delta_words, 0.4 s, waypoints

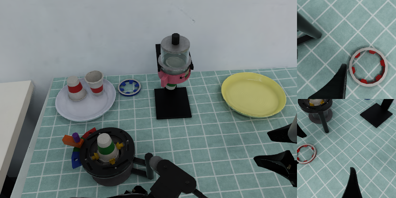R 206 414 251, -59 67 45, 61 1 79, 60. L 13 531 166, 32 90 30, 75 -4 -66, 88. Camera 586, -3 73 68, 100 4 0

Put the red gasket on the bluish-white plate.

R right 0 tipaway 0 open 1 L left 3 down 5 near 1 tipleft 1 open 1
